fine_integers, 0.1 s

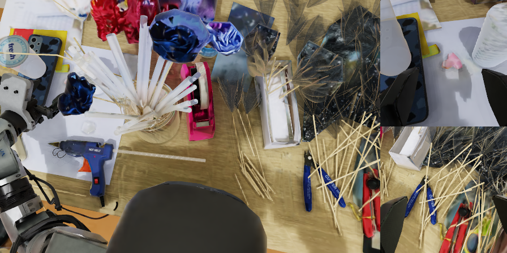R 179 -333 185, 67 45 -58, 54 -84 -3, 82. L 260 362 61, 83 -15 -54, -17 -99 2, 64. Camera 108 21 708, 21 5 -98, 23 -97 0
17870,-33273,18531,-24701,-7058,-12534,8177,26049,36178,6120,26654,-2142,14597,6369

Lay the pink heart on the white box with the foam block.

17875,-33262,18542,-24695,-7061,-12537,8180,27003,35763,4766,26708,-2626,14168,5873
